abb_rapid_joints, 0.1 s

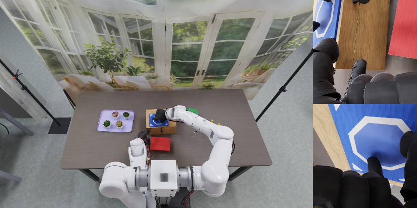R joints -25 -62 3 -75 -49 -26 10, 516 14 144, -19 17 -97, -62 -79 -2, 39, tips 5 -117 198, 8 -172 195, -2 -123 118, 10 -123 107, 24 -120 99. L joints 112 -113 -90 -118 24 54 -9, 416 97 130, 78 -62 -10, 12 30 -95, 33, tips -25 118 198, -23 162 196, -28 122 116, -12 121 111, 6 120 103. Camera -180 16 1365, 57 1 -82, -1 -100 -2
T_ROB_R: MoveAbsJ [-25.1,-62.0,3.3,-75.3,-49.4,-26.5,9.6], vmax, fine, tool0;
T_ROB_R: g_MoveTo 39.3;
T_ROB_R: Set_thumb [4.5,-117.3,198.1];
T_ROB_R: Set_index [8.0,-171.9,195.2];
T_ROB_R: Set_middle [-2.5,-122.7,118.3];
T_ROB_R: Set_ring [10.0,-123.2,107.3];
T_ROB_R: Set_little [23.6,-120.4,99.1];
T_ROB_L: MoveAbsJ [111.8,-113.4,-89.9,-118.3,23.7,53.6,-9.3], vmax, fine, tool0;
T_ROB_L: g_MoveTo 33.2;
T_ROB_L: Set_thumb [-24.7,118.0,198.1];
T_ROB_L: Set_index [-22.9,162.0,196.5];
T_ROB_L: Set_middle [-27.5,122.3,116.4];
T_ROB_L: Set_ring [-11.9,120.5,111.2];
T_ROB_L: Set_little [6.1,119.5,103.5];

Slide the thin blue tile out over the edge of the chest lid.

T_ROB_R: MoveAbsJ [-25.4,-61.7,3.3,-76.4,-49.2,-26.2,10.0], vmax, fine, tool0;
T_ROB_R: g_MoveTo 39.6;
T_ROB_L: MoveAbsJ [113.1,-113.0,-88.4,-118.4,17.1,54.1,-3.9], vmax, fine, tool0;
T_ROB_L: g_MoveTo 29.4;
T_ROB_L: Set_thumb [-23.3,119.4,197.6];
T_ROB_L: Set_index [-22.0,160.5,195.8];
